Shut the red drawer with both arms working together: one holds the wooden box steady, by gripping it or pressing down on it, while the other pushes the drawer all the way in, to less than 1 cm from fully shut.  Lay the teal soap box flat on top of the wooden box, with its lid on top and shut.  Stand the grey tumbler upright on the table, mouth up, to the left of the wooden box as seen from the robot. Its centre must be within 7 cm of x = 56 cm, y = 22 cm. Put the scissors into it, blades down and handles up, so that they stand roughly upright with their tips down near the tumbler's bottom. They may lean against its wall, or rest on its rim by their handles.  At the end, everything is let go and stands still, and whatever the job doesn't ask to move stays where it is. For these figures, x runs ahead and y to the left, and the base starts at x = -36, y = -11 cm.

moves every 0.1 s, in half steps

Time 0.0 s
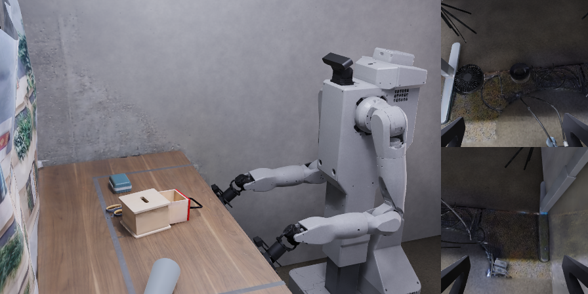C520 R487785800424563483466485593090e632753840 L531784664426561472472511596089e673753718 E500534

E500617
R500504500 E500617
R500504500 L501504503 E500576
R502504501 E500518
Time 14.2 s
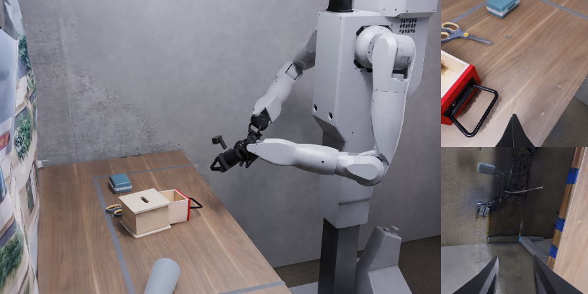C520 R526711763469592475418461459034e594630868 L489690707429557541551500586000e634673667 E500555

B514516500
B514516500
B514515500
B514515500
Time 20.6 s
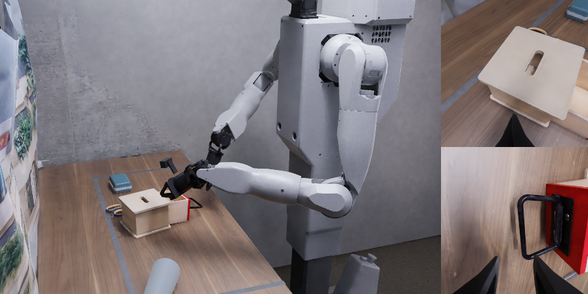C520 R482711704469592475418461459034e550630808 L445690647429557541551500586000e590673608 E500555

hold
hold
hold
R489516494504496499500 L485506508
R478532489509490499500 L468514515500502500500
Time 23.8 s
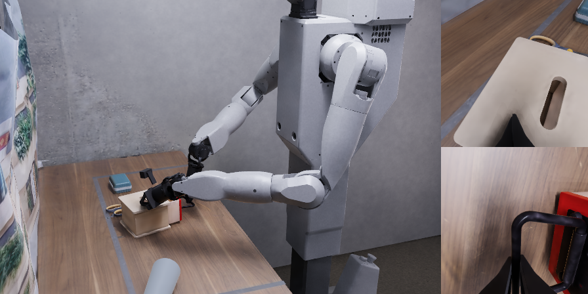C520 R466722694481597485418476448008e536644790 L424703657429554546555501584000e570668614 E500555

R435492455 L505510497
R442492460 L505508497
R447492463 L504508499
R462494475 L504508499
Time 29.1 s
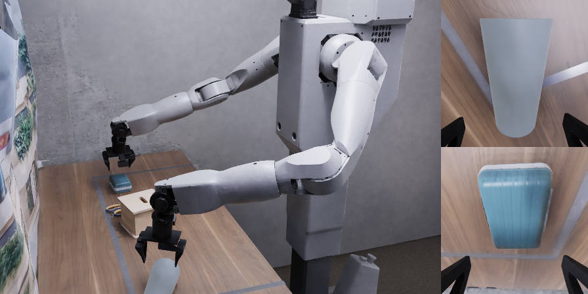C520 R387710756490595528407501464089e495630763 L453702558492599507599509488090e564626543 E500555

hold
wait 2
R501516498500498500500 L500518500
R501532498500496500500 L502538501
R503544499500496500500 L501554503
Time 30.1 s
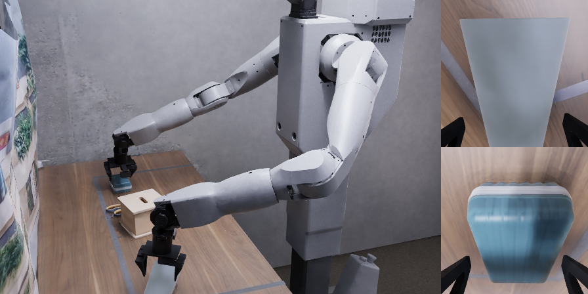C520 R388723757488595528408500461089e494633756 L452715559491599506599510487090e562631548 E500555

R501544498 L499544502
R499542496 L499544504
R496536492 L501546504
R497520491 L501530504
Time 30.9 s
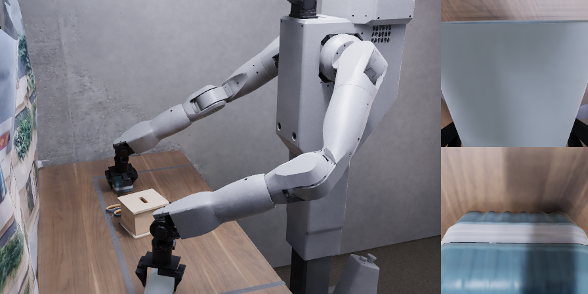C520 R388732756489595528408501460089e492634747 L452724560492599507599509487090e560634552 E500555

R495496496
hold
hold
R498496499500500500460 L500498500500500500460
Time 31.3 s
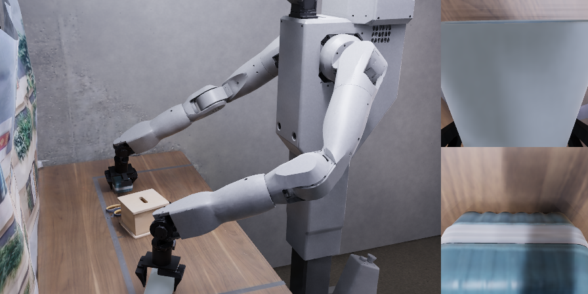C520 R388732756488595528408501460084e492634747 L452724560491599507599509487085e560634552 E500555

R498496499500500500460 L500498500500500500460
R498498499500500500460 L500500500500500500460
R500498500500500500460 L500498500500500500460
R500498500500500500460 L500498500500500500460
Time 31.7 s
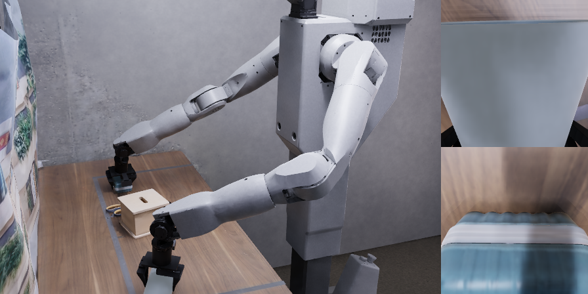C520 R388732756488595528408501460079e492634748 L452724560491599507599509487081e560633552 E500555

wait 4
R501480498 L500476506504498499490
R501462496 L501452511506496500490
R505442485499496502490 L504444531518488502490
R512436483499494502490 L503446543528480505490
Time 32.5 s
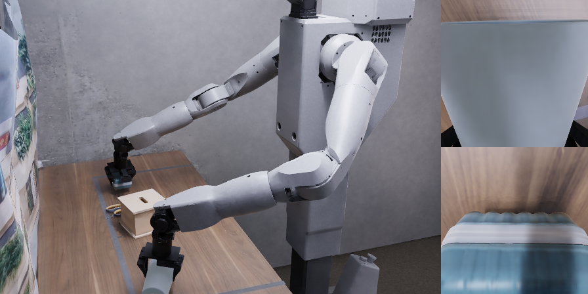C520 R388726753488595528409501458079e494634753 L452718564490599512599511490081e562633550 E500555

R524444459500488500490 L508458558535474503490
R533452439502484501490 L518472567538472500490
R537454420500482500490 L522476575540472501490
R539456414500482500490 L518474573539474502490
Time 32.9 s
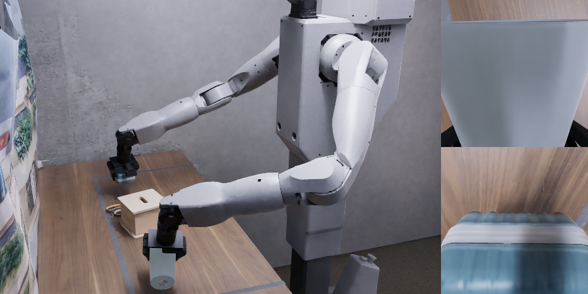C520 R394714739485595526414500448079e499634765 L453709578482591538598513516081e569636549 E500555

R538456418500482500490 L515472570540474505490
R539456420499482502490 L513474568540472505490
R536454421499482502490 L514480572539474509490
R536452421500482500490 L519488576539476511490
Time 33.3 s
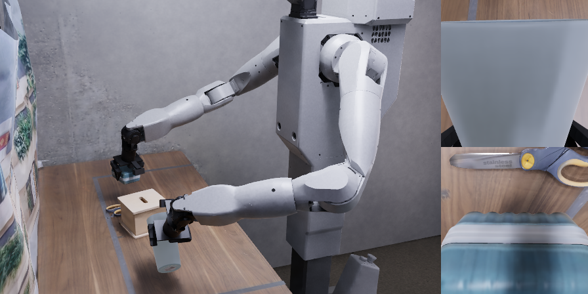C520 R401706723481595523422500438079e501634768 L453703591467576556592512538081e579643551 E500555

R536454417502482501490 L520494578540476513490
R535454415502482501490 L520496578540476513490
R536460411500482500490 L519502582539476515490
R537466407497482501490 L518502586538476519490e567560566
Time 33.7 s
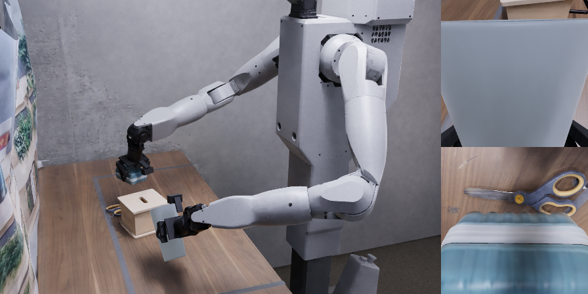C520 R410700707480595522430502429079e501635767 L455701604448555566582510556081e590652558 E500555

R535470400497484501490 L518506586537476523490e565560576
R537476401499486502490 L515506587540476526490
R538488399499488502490 L517510590540476526490
R538496397499488502490 L519514588538476525490
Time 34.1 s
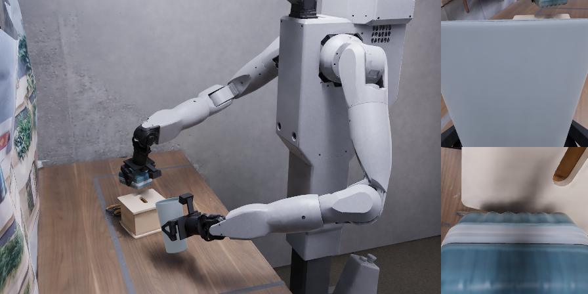C520 R416697691477595520436501423079e500637762 L457702616431531566571509570081e600661570 E500555

R536502403498490499490e483504455 L515512581536478525490
R535502408498490499490e483500456 L510508571534478524490
R521494429497494501490 L505504554527482520490
R514492446499496502490 L503498543520486515490
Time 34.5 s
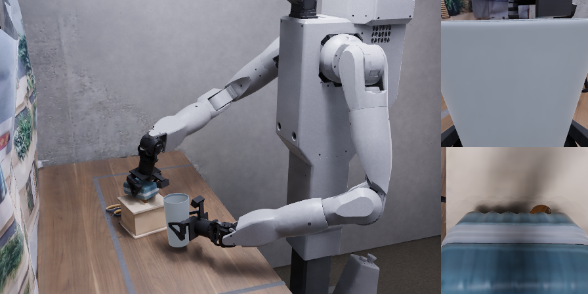C520 R424700673477595518441501419079e498639753 L460705631419504559559502581081e607669587 E500555

R506492468 L499496521512492508490
R500492487 L497492503505496504490
R498494499 L496492492
R497494503 L494490492
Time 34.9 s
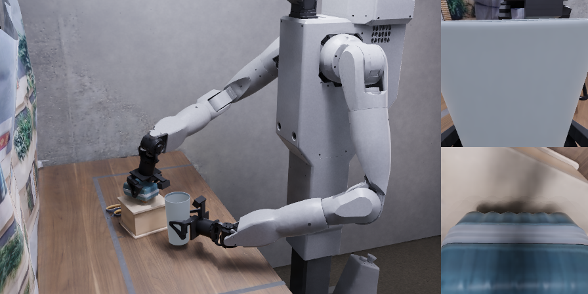C520 R425699670476596517442501418079e498639751 L460706633418500557557501582081e608670591 E500555

R497494503 L497492495
R497496503 L497492495
R497496503 L497492495
L499494497
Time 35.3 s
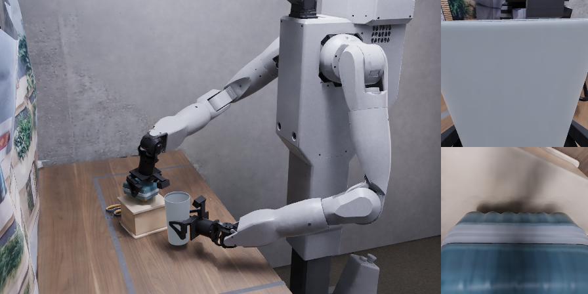C520 R424699670476595518442501419079e498639751 L460705633417500556556501583081e608670591 E500555

L498496499
L498496499
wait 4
R502512501 L500512500
R502526501 L500524500
R504528499 L499526502
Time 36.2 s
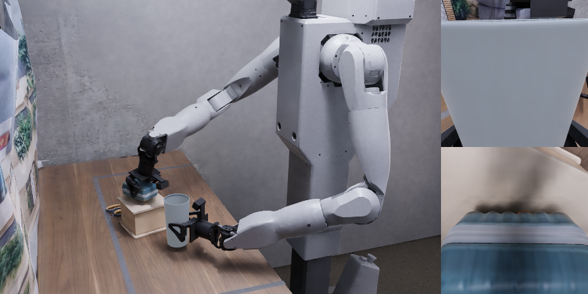C520 R424699671475595518442500419079e498639751 L459706631417499556556502583081e607670591 E500555

R504522499 L502518507
R504516495 L501510509
R506516494e496492501 L501510509
R508512494e495492503 L502506507
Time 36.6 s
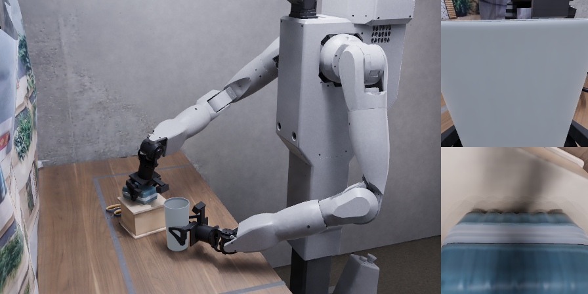C520 R424703670475595518442500419079e498639750 L459710631417499555555501583081e606671592 E500555

R504504499 L502502507
L502500507
L502500507
L500498506
L502500507
L501498504
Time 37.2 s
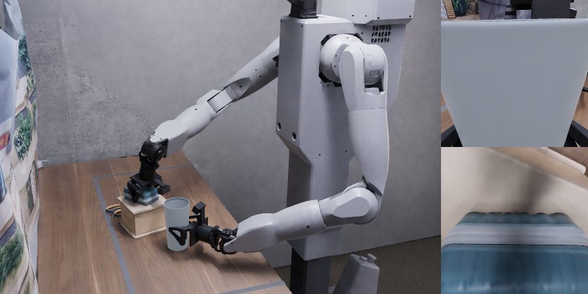C520 R425704670476595518442501418079e497639750 L459710632417499556556501583081e606671592 E500555

hold
hold
hold
R500500500500500500514 L500500500500500500514
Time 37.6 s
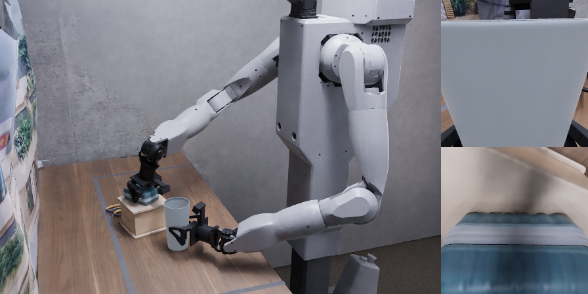C520 R425704670476595518442501419079e497639750 L459710632417499556556501583081e606671592 E500555

R499500502500500500511 L500500500500500500510
R500500500500500500511 L500498500500500500509
hold
R501496498
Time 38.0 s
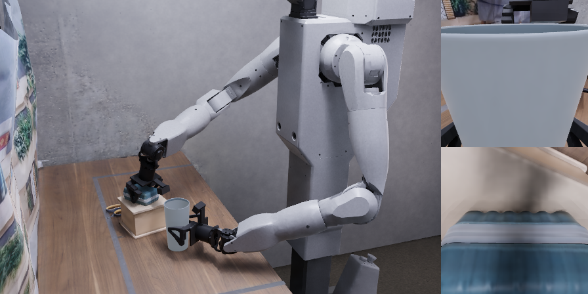C520 R425704670476595518442501419089e497639751 L459710632417499556556501583089e606671592 E500555

R501496498
hold
R501472498 L518500489
R500446500 L535500478
R496426505496504499500 L553500467
R485412508492510497500 L563506456
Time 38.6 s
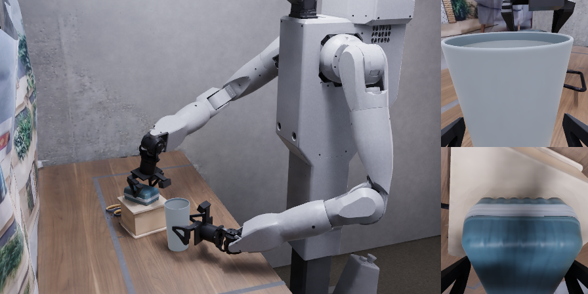C520 R426696671478596518441502419089e496637752 L465708629417498556556501583089e611670589 E500555

R472438522487524489500e479464520 L572502448497500495500
R468470534481534481500e484470518 L575494445497502497500
R460488544479540480500 L571478433492512491500
R472496535489524490500 L545484447492510491500
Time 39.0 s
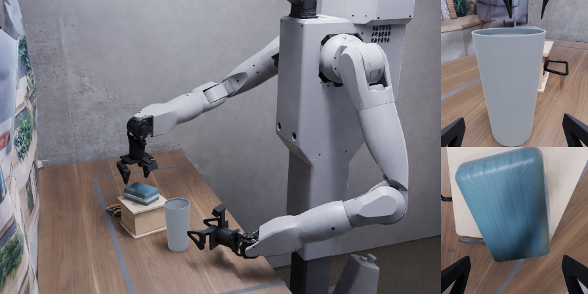C520 R418687676491599508425498434089e493632755 L478707619420503560560501580089e622665580 E500555

R484508530488524485500 L540474437489514490500
R499512516491516489500e494486511 L523474455494510494500
R489508520488524485500e492484510 L534468448490516491500
R488502523493516489500 L522480453490510491500
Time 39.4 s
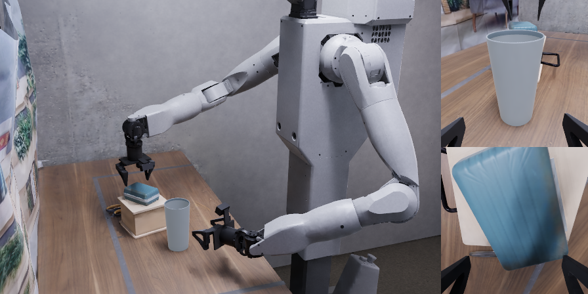C520 R419692679502600501417503444089e493631756 L483702611426510567567501574089e626659569 E500555

R469490530487526487500 L533468444487516487500
R479492518490518492500 L521474454492512491500
R479502525487524487500 L525474458492514491500
R477506532483532482500e495486509 L523476451490512491500e509466461
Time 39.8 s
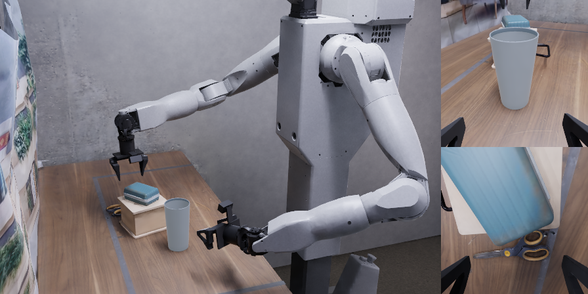C520 R413689683509599490410504457089e492630757 L488698603434519572574500568089e628652560 E500555

R473512537480542479500e497488509 L517482468494508494500e508478475
R465512548483544482500 L502490480
R467518544482544485500
R472522535481546487500 L504504508
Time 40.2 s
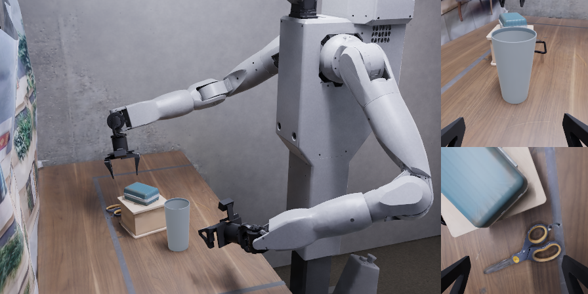C520 R407690690515596475402510481089e492630758 L489695599436522573575501566089e628650557 E500555

R477536530482546490500
R484550530484546491500
R488558523487548494500
R489560522489548496500
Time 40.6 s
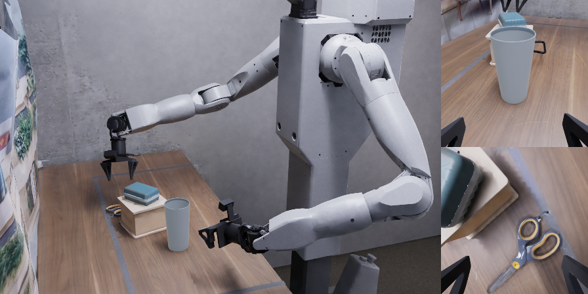C520 R399697696505591458402513518089e497635758 L489695599436522574575500566089e628650557 E500555

R490562518489548501500
R491568516491548501500
R496570513493546502500
R497570508493544502500
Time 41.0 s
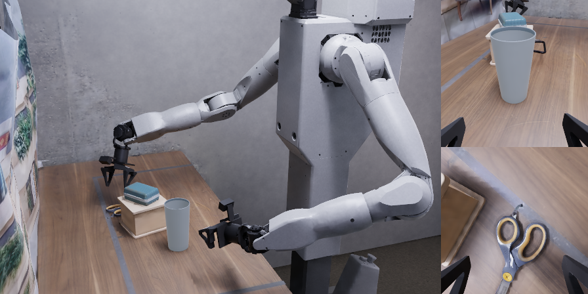C520 R394708701485588454414511549089e504643756 L489696599436522573575500566089e628650557 E500555

R503556505494534500500
R506544502494526498500
R505522497496514499500
R504508495
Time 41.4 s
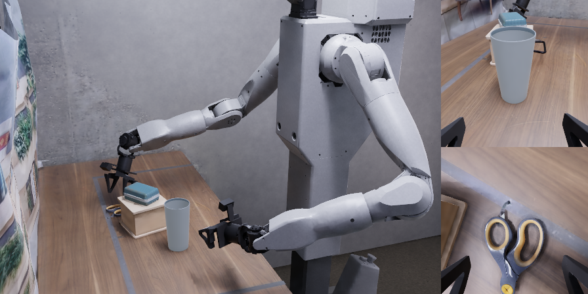C520 R393715702478586455422512562089e509649753 L489696599436522573575500566089e628650557 E500555

R504502495
hold
R501498498
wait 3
R498516493504506499460
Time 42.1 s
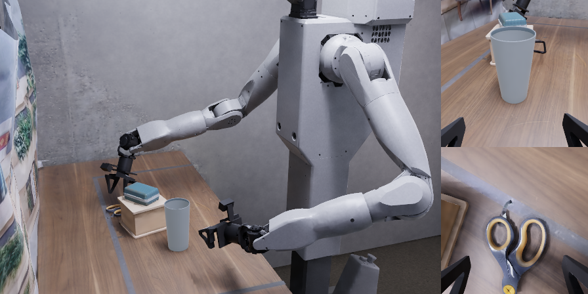C520 R394716702478587455423512562083e510649752 L489696599436522573575500566089e628650557 E500555

R496534486509512497460
R497548476513514498473
R497548470513512498494
R497536472507508498500
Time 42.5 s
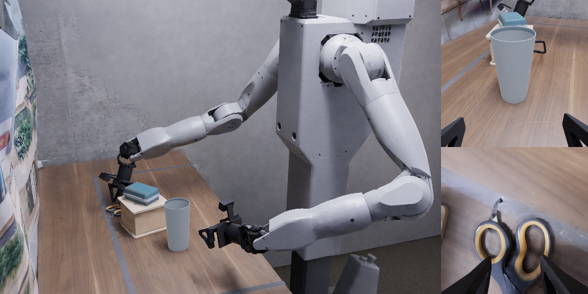C520 R393725699475590464429509570048e509651745 L489696599436522573575500566089e628650557 E500555

R494526481504504499500
R491518489
R491518497
R491512495
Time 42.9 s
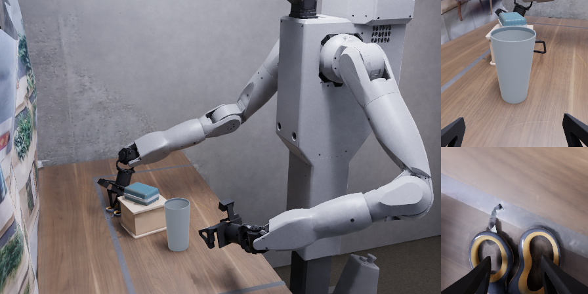C520 R392730698475591466431508572048e508651740 L489696599436522573575500566089e628650557 E500555

R495508496
R496504492
R495506496
R496502499
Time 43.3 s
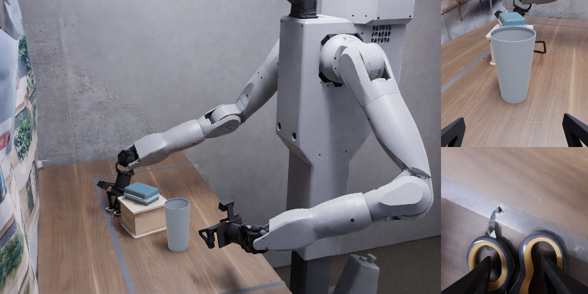C520 R392731697475591466431508572048e507651739 L489696599436522573575500566089e628650557 E500555

hold
R498498499
R497498501
hold
R498496499
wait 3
R500500500500500500460
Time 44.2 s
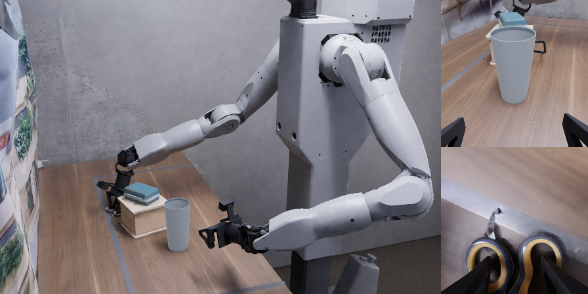C520 R391731697475591466430508571042e507651738 L489696599436522573575500566089e628650557 E500555

R500498500500500500460
R500498500500500500465
R500498500500500500468
R500498500500500500468
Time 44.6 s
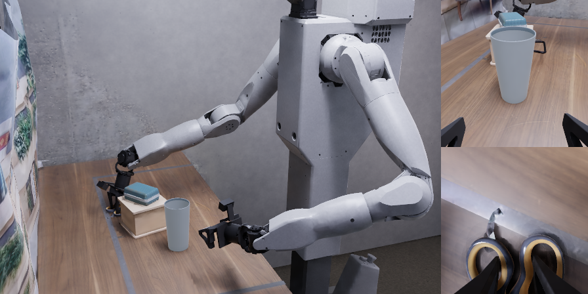C520 R391731697475591466430508571033e507651739 L489696599436522573575500566089e628650557 E500555

R500498500500500500468
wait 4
R497474503
R493450508
R494424504492498506490
R499412504488496511490
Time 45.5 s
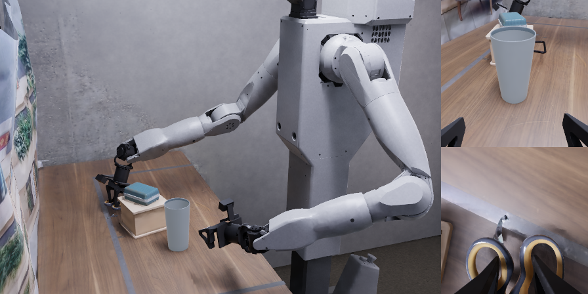C520 R390721695473589463429507570033e509651743 L489696599436522573575500566089e628650557 E500555

R513394494479494520490
R532392485473492525490
R544388475468488527490
R545388473468488525490
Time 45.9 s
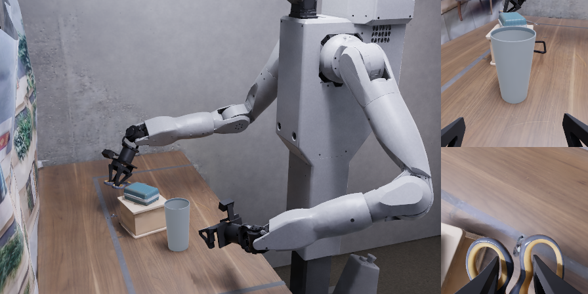C520 R394697691461574445424508564033e519655753 L489696599436522573575500566089e628650557 E500555

R539382473468488527490
R537378472470488528490
R540378467468488527490
R542378463467488529490
